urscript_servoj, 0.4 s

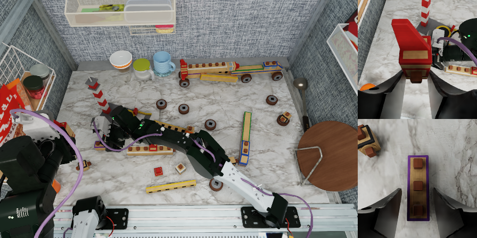R joints 60 156 135 -14 -27 -17, 288 318 34, -2 87 -50, 100 2 0, 49. L joints 11 29 61 -55 1 1, 172 341 298, 91 16 -38, 18 -98 1, 31. Camera -117 3 859, 54 1 -84, -1 -100 -2
servoj([1.0394, 2.7208, 2.3585, -0.2362, -0.4773, -0.2953]) # right
rq_move(107) # right
servoj([0.1943, 0.4988, 1.0684, -0.9654, 0.0220, 0.0105]) # left
rq_move(160) # left

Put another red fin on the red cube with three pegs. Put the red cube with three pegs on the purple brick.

servoj([1.0377, 2.7246, 2.3726, -0.2421, -0.4785, -0.2959]) # right
rq_move(255) # right
servoj([0.1940, 0.5028, 1.0722, -0.9207, 0.0213, 0.0095]) # left
rq_move(255) # left
